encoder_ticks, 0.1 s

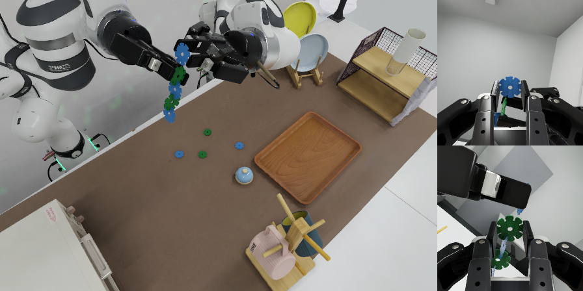R joints 49 -28 -19 -116 -106 149 51, 563 -203 637, 100 6 6, -1 -70 71, 32. L joints -42 22 -2 -67 -124 126 98, 567 -175 667, 6 -89 46, -98 4 21, 32. Camera 877 -376 957, -42 36 -83, 65 76 -1
2606,1726,1830,723,839,3742,2623,32,1573,2303,2023,1284,636,3482,3159,32

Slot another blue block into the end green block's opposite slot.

2606,1726,1830,723,839,3742,2623,0,1573,2304,2022,1283,634,3481,3161,0
